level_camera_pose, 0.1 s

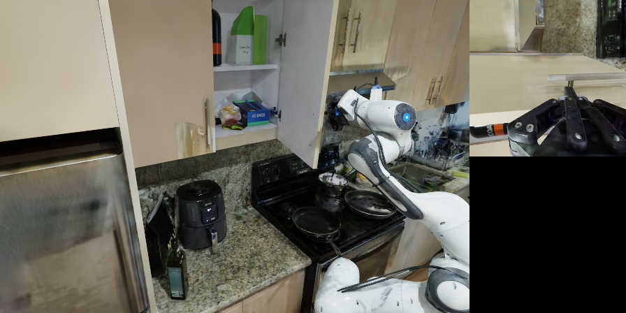R 347 231 1001, -27 18 95, 7 98 -17, 0. Camera 1047, 0 38 92, 100 0 0
R587558500473518595507598483000

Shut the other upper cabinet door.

R573559498471517594505598483000
